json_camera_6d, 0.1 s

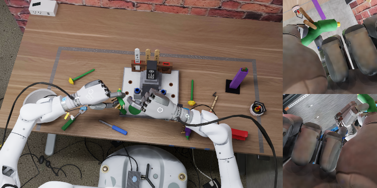R -28 22 1145, -70 -35 62, 51 36 78, 29, tips -25 -144 239, -21 -179 239, -2 -142 143, 18 -144 136, 36 -150 126. L -86 23 1195, 71 8 70, 52 -73 -45, 15, tips -42 151 228, -43 174 229, -14 143 136, 7 145 130, 26 151 122. Camera 1352, 0 -38 -92
{"right": {"position": [-0.028, 0.022, 1.145], "rotation": [0.496, -0.865, 0.075, 0.514, 0.362, 0.778], "gripper": 0.029, "thumb": [-0.025, -0.144, 0.239], "index": [-0.021, -0.179, 0.239], "middle": [-0.002, -0.142, 0.143], "ring": [0.018, -0.144, 0.136], "little": [0.036, -0.150, 0.126]}, "left": {"position": [-0.086, 0.023, 1.195], "rotation": [-0.474, -0.683, 0.555, 0.524, -0.726, -0.446], "gripper": 0.015, "thumb": [-0.042, 0.151, 0.228], "index": [-0.043, 0.174, 0.229], "middle": [-0.014, 0.143, 0.136], "ring": [0.007, 0.145, 0.130], "little": [0.026, 0.151, 0.122]}}

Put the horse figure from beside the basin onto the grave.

{"right": {"position": [-0.042, 0.029, 1.153], "rotation": [0.466, -0.884, -0.024, 0.572, 0.280, 0.771], "gripper": 0.031, "thumb": [-0.025, -0.144, 0.239], "index": [-0.021, -0.179, 0.239], "middle": [-0.002, -0.142, 0.143], "ring": [0.018, -0.144, 0.136], "little": [0.036, -0.150, 0.126]}, "left": {"position": [-0.085, 0.024, 1.195], "rotation": [-0.474, -0.683, 0.555, 0.524, -0.726, -0.446], "gripper": 0.007, "thumb": [-0.042, 0.151, 0.229], "index": [-0.043, 0.174, 0.229], "middle": [-0.014, 0.143, 0.136], "ring": [0.007, 0.145, 0.130], "little": [0.026, 0.152, 0.122]}}
